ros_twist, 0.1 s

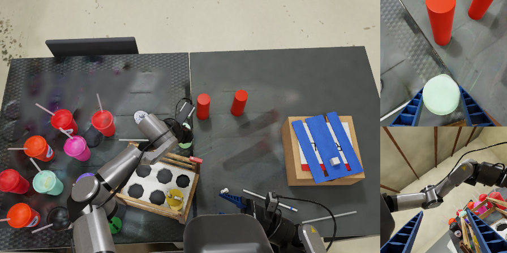R 224 -68 307, 37 86 34, 79 -9 -61, 75. L 540 46 131, 42 -27 -86, -54 -84 0, 52. Camera 67 30 1308, 38 -1 -92, -3 -100 -1

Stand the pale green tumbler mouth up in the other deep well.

right_twist: {linear: {x: 0.000, y: 0.000, z: 0.000}, angular: {x: 0.00, y: 0.00, z: 0.00}}
right_gripper: {position: 0.076}
left_twist: {linear: {x: 0.006, y: 0.002, z: 0.087}, angular: {x: 0.00, y: 0.00, z: 0.00}}
left_gripper: {position: 0.012}
